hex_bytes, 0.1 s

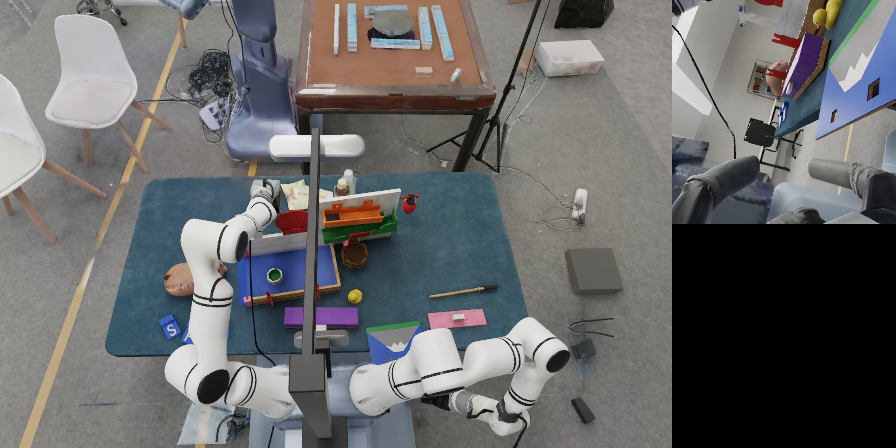R 228 1237 225, -88 0 47, 13 96 25, 32, tips 1 94 126, -13 123 151, -15 79 83, -30 81 74, -49 81 77. L -181 1028 684, 39 92 -8, -12 14 98, 17, tips 3 95 118, 26 113 143, 27 71 84, 38 80 72, 51 86 60. Camera 1290, 0 85 52, 100 0 0

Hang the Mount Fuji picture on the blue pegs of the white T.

81C86C80C84289489FB8D800800800800800800800800800800800800800800800800800800800800800C64800800800800800800800800800800800800800800800
